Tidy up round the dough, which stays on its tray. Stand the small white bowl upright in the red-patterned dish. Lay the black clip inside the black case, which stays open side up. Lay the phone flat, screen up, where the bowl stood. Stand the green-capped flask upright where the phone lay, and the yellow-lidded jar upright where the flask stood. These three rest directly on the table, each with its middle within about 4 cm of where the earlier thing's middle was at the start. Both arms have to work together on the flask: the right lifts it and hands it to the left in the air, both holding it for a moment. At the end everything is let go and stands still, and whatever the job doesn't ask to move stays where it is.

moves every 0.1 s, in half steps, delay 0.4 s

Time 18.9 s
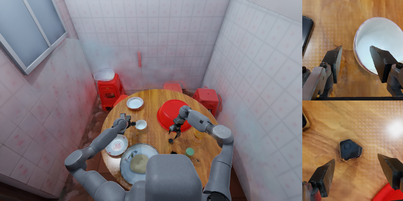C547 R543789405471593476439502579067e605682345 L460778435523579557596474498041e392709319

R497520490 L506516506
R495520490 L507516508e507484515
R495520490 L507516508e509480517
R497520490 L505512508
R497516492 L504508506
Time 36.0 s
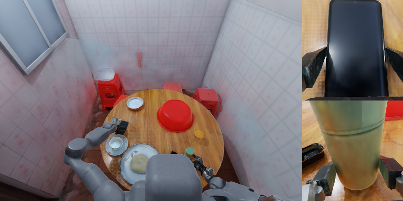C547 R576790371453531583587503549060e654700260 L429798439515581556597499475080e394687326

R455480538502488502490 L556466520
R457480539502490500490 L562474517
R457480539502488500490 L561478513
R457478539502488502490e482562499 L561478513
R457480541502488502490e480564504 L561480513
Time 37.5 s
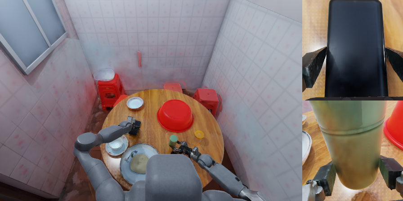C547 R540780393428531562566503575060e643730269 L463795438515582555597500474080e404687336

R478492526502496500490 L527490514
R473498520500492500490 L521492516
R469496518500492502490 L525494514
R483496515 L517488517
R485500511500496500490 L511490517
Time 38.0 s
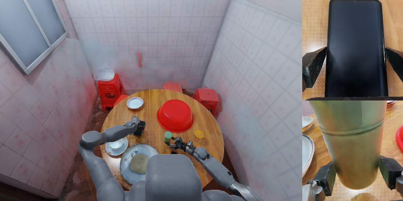C547 R532779399423531555559503581060e637739277 L472796438515582555596500474080e408688340

R485500509 L511490517
R485498511500496500490 L511492515
R485498509500494500490 L511490515
R489498511 L509492515
R489498511 L509496513
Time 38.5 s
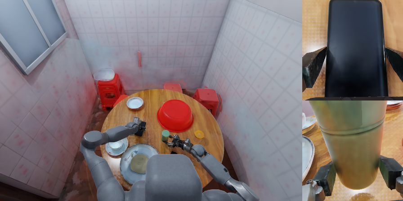C547 R526779403420531552555503583060e633742282 L474798438515582555596500474080e410689341

R487500509498496500490 L507500509
R490500505 L507500508
R498498504 L504500506
L504500504
L504500502
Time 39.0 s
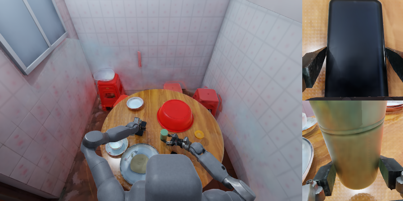C547 R523779405419531550553503585060e631743285 L475799439516581556597499474080e411690341

L504500502
L504500502
L504500502
L504500502
L504500502
L504500502
L504500502
L504500502
L504500502
L504500502500500500514
L504500502500500500509
L504500502500500500508
L505490510
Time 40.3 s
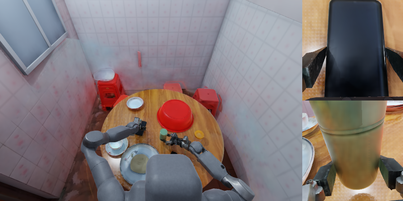C547 R522779405418531548552504585060e631743287 L475799440516581556597499474080e411690341

L505488510
L503490508
L502494506
L504488502
L504480500502502498500
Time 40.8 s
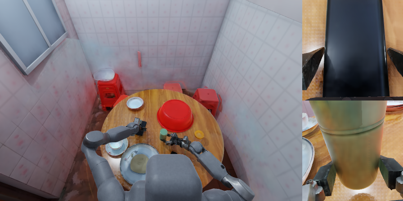C547 R522779405418531548552504585060e631743287 L475800439516582556597499474088e411690342

L507468489502506498500
L507464481502508498500
L518462469502514498500
L523464460502516498500
L522468454502516498500
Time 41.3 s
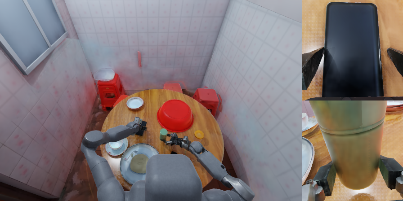C547 R522779405418531548552504585060e631743287 L476796439517581557596499473088e410689341

L524472452502518498500
L524474450502518498500
L524472450502518498500
L526472450502518498500
L524472452502516500500
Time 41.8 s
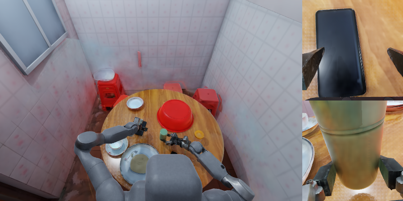C547 R522779405418531548552504585060e631743287 L482786430527579556592497460088e404683336

L524472452502516500500
L526470452502518498500
L526472454502518498500
L529472458502518498500
L533472461502518498500
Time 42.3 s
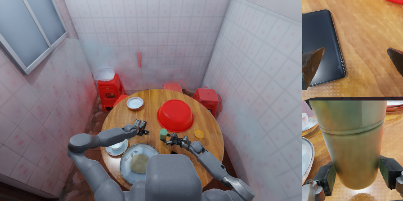C547 R522779405418531548552504585060e631743287 L489779419536577553585497447088e399679331

L535472465502516498500
L538472469504516498500
L540470471504516498500
L542468471504516498500
L544466470504518498500
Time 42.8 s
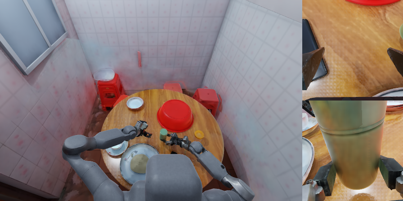C547 R522779405418531548552504585060e631743287 L496772410545575549576497435088e396676327

L544468470502518498500
L542468473502518498500
L544468472504518498500
L544468470504518498500
L540472473502516498500
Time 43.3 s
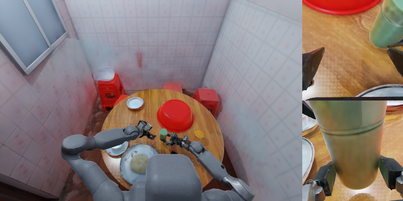C547 R522779405418531548552504585060e631743287 L507764402554572543565497424088e396673327

L534476477502514498500
L523482484502510500500
L515488489502506500500
L508494495
L504498496
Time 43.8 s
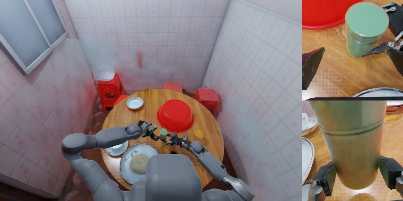C547 R522779405418531548552504585060e631743287 L517756396561570536553498415088e398671328

hold
hold
hold
hold
L504504502
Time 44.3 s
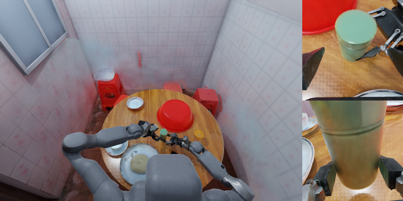C547 R522779405418531548552504585060e631743287 L519755395562570535551498414088e399670329

L506508506
L515520511
L521528516
L525534516
L521532516
L517528515
L511516511
L509514509
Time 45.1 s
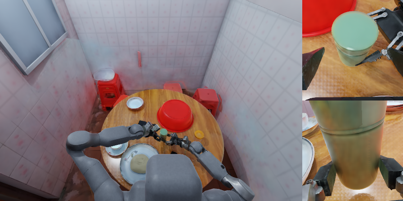C547 R522779405418531548552504585060e631743287 L523759397563569535550498414088e402671332

L509512509
L509516507
L509514507
L506512506
L506512506
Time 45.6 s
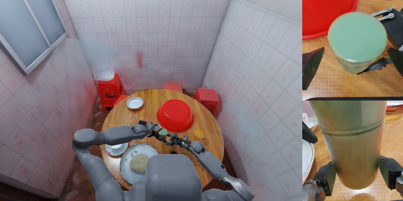C547 R522779405418531548552504585060e631743287 L527763399563569535550498414088e406674337

L509512507
L504508506
L500504504500500500460
L498502502500500500460
L500502500500500500460
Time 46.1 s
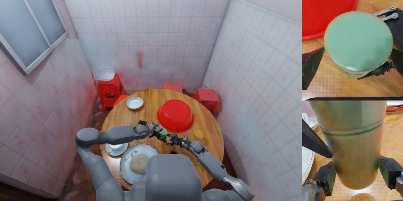C547 R522779405418531548552504585060e631743287 L529766400563570535550498414088e409675339

L500502500500498500460
L500502500500498500460
L500502500500500500460
hold
hold
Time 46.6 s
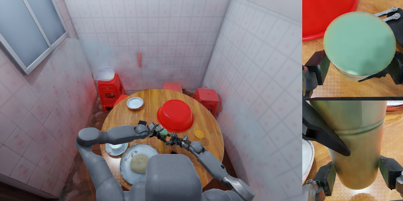C547 R522779405418531548552504585060e631743287 L530767401563569535550499414065e409676339

hold
hold
R500500500500500500529
R500500500500500500529
R500500500500500500526
R500502500500500500510
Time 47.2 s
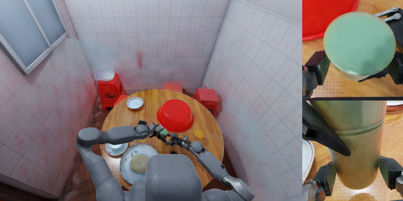C547 R522779405418531548552504585060e631743287 L530767401563569536551499414065e409676339

L500496502
hold
hold
hold
R504500498 L494498504
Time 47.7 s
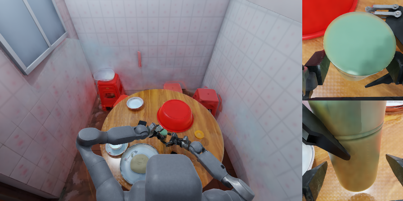C547 R522778405418531548552503585088e631743287 L529767401562570535551498414065e409676339

R508500495 L491498507
R515498491 L477500514
R521498484 L467502519
R528496480 L452504524
R534494477500502498500 L448504526
R540496477500506498500 L444506526
R542496477500508500500 L444506522e472512478
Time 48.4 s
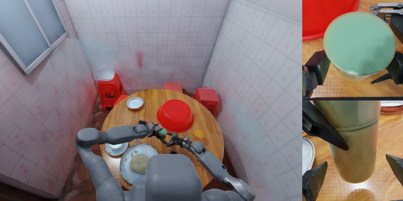C547 R524778404418531549552503585088e632742285 L527767402563569535550499413065e408676338

R542500479498510500500 L441506521e470516476
R545502482498510498500 L443508520
R545504484500512498500 L445508520
R547506486500514500500e515486457 L443508520
R545510484498514500500e511486457 L441508521
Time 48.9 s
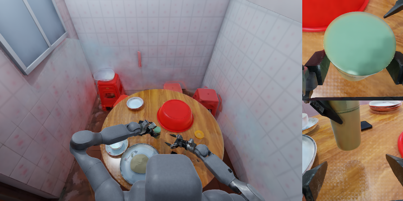C547 R533776400420531552555503583088e638737278 L515767408563569535550499413065e402676334

R547508486498514500500 L442506523
R547506486498514498500 L442508523
R547508486498514498500 L441508521e480514481
R545508486500514500500 L441506521e482516481
R545510486498514500500 L443506520
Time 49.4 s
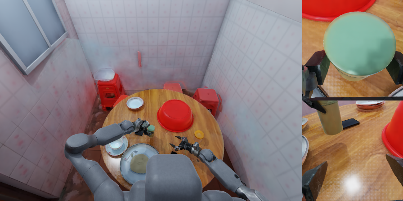C547 R545777397427531561565503576088e642732269 L502769413563569535550499413065e397677329

R545510484498514498500 L444506522
R545506486498514498500 L441508521
R545508484498514498500e508476471 L439510519
R545508486498514498500e508478471 L441510519
R545508486498514500500 L441510521
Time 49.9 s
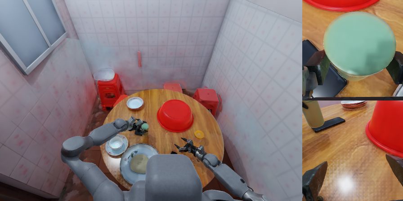C547 R557778395435531569574504567088e646725262 L488770418563569535550499413065e394679325

R545508486500514500500 L441510521e491518491
R547510486500514498500 L439510519e491520491
R545510484498514498500 L441508521
R545508486498512500500 L443506520
R543508485498512500500 L441506521
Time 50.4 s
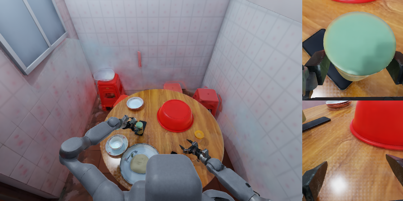C547 R569778393445532577582504557088e648718257 L475771422563569535550499413065e392680323

R547510486498514498500 L439508521
R545508484498514498500 L437512521
R543508489498514498500e503478486 L441512521
R543510489498514498500e501486486 L443510519
R546508494498514500500 L443510519e502520504
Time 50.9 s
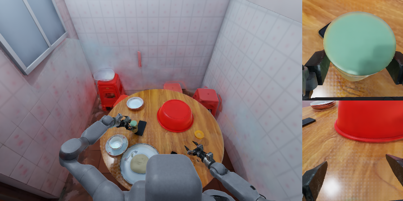C547 R581780391455532583588504547088e651710254 L462772427563569535550499413065e391683322

R544508499498514500500 L441510519e504522506
R546506504498514498500 L445506520
R545506507498514500500 L444506522
R547506510500514500500e495510488 L444508522
R545506513500514500500 L445508520
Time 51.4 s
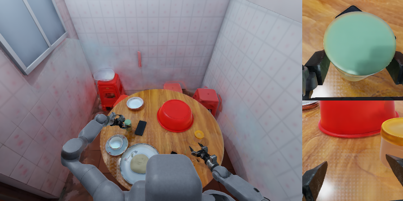C547 R592781389466533588593504535088e652705251 L448774432563570535550499413065e392685324

R531506508498510498500 L463504515
R525502508500508498500 L473510510
R527500510500508500500 L479514510
R527502510500508500500 L477518508
R523500508500508500500 L482516505
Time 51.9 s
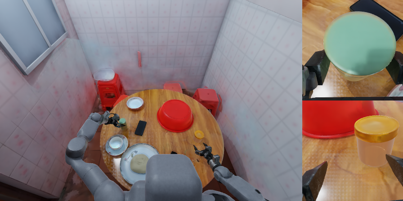C547 R603782391476534591597504524088e651706250 L435775436562570535550499414065e395689327

R517500507500506500500 L490516503
R514502503 L496516500
R514502505500504500500 L496514502
R510502503 L498508500
R508502501500504500500 L500510500
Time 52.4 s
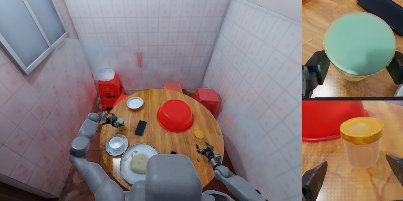C547 R609782393482534592598504518088e651707249 L430778438562570536551499414065e397692330

R510502501 L502514500
R506502502 L502512500
L502506498
L502506496
L502506496
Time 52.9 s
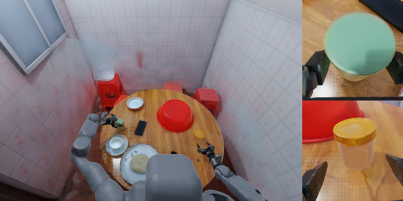C547 R612782394484534593599503516088e650707249 L429781439562569536551499414065e399694331

L500506496
L500506496
L500506496
L500504496
L500504496
L500504496
L500504496
L500504496
L500504498
L500504498
L500504498
L500504498
L500504498
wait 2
R498502504 L500504498498500500524
R499504510 L500504498498500500524
R498508522 L500502498500500500522
R497510532 L501488510504498500509
R495514544 L492480505
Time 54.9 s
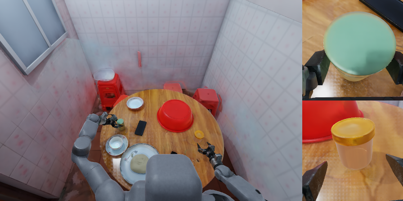C547 R612783394485534593599503515088e650708249 L429781439563569536551499414065e399694331

R494514553 L488478499
R494514555 L473468490
R494512551 L471462484
R495508535 L473468490
R496506524 L481474491
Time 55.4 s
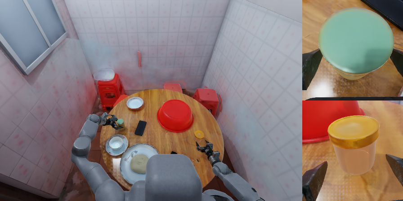C547 R611786401484535592599503516088e648717251 L429782438562570536551499414088e398694330

R497506518 L485478491
R497506516 L481478491
R497504514 L485482493
R497504512 L490484495
R499502508 L492488497
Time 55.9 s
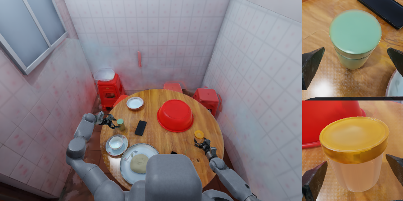C547 R610789410484534593599503515088e644727256 L423775435562569536551499414088e395690326

R499502508 L490490495
R499502508 L490490495
R499504508 L488488495
R498502506 L492490497
R498502502500502500460 L496494500
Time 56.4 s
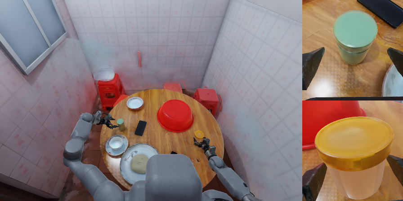C547 R610790413485534593599503515088e643730258 L421771433562569536551499414088e393688324

R498500500500500500460
R498500500500500500460
R498500500500500500460
R500500500500500500460
R500500500500500500460
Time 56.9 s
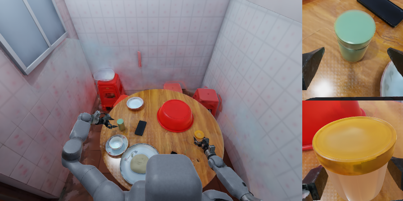C547 R610791414485534593599503515079e642731259 L419770432562569536551499414088e392688323

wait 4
R500492500
R498482498
R493472491
R489468483500496500490
R480476472500494500490
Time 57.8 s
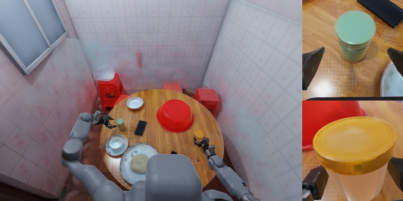C547 R610791414485534593599504515078e642731259 L419769432562569536551499414088e392688323

R475482464500492498490
R466494454500492500490
R466496451500492500490
R466502449500492500490
R466500451500492500490e506478473
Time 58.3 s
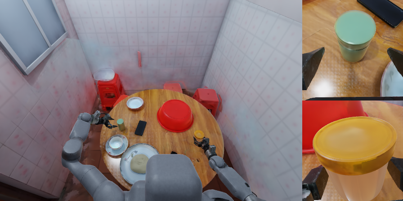C547 R607785410482534592598503518078e645726257 L419769432562569536551499414088e392688323

R466502451498492500490e504480474
R466500451500492500490
R464498451500492500490
R466502449498492500490
R464500451500492500490
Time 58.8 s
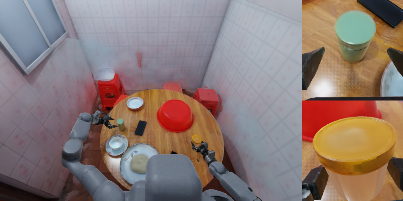C547 R598785399476534591597503524078e647718252 L419769432562569536551499414088e392688323

R466500451500492500490
R466502449500492500490
R466500451500492500490
R464502451498492500490
R466500454498492500490e499484484
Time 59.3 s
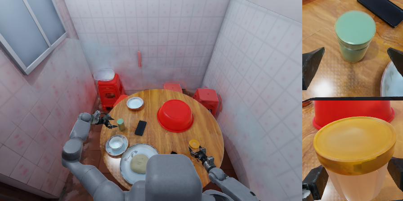C547 R590784387470534589595503531078e649712248 L419769432562569536551499414088e392688323

R478500470e497494484
R484506475500498502490
R484510477500496500490
R486514477
R489514485
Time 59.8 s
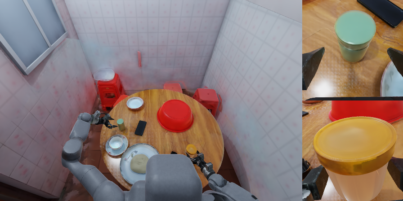C547 R581785376464535587593503537078e650706246 L419769432562569536551499414088e392688323

R493514491500498502490
R496514494
R498512496
R498512498
R498512502
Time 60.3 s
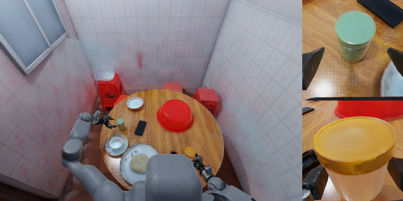C547 R578787371462535586592503539078e649707243 L419769432562569536551499414088e392688323

R500506502
hold
hold
hold
hold
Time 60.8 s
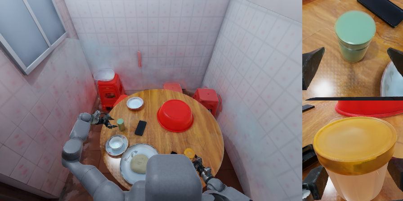C547 R578791371462535586592503539078e648710242 L419769432562569536551499414088e392688323

R500500500500498500514
R500500500500500500511
R502500502500500500509
hold
hold
hold
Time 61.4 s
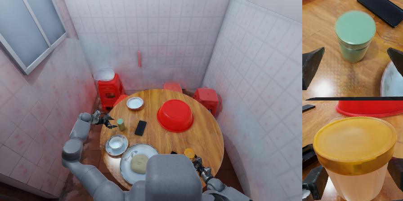C547 R578791371461534586592503540081e648710242 L419769432562569536551499414088e392688323

hold
R502498494
R505496490
R510496473
R513496463
R514498455
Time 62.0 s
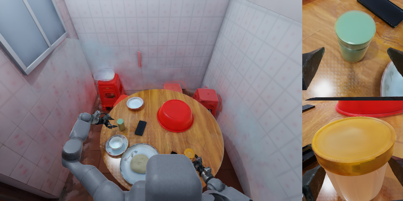C547 R578791371461534586592503540088e648709242 L419769432562569536551499414088e392688323

R515498457
R513498461
R508502475
R506502479e497490484
R506498479e494492480
